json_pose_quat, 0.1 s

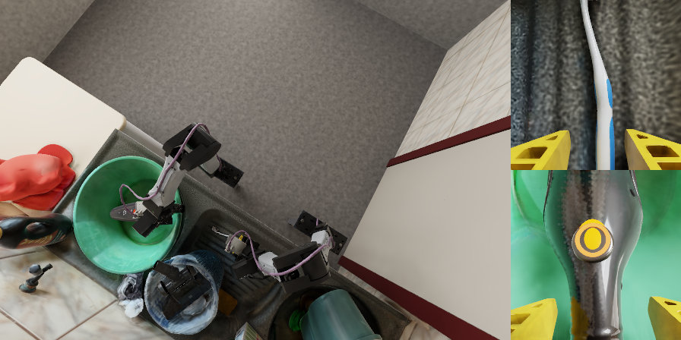R 255 -326 141, 16 -25 -95, -82 -57 1, 62. L 225 -4 34, 2 -54 -84, -100 -4 0, 36. Camera 62 -24 1149, -13 -8 -99, -54 84 0
{"right": {"position": [0.255, -0.326, 0.141], "rotation": [0.075, 0.877, -0.456, 0.131], "gripper": 0.062}, "left": {"position": [0.225, -0.004, 0.034], "rotation": [0.194, 0.691, -0.667, 0.202], "gripper": 0.036}}

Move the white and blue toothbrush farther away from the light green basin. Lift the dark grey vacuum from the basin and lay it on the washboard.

{"right": {"position": [0.252, -0.320, 0.135], "rotation": [0.066, 0.885, -0.445, 0.119], "gripper": 0.061}, "left": {"position": [0.221, -0.003, 0.032], "rotation": [0.203, 0.689, -0.666, 0.201]}}
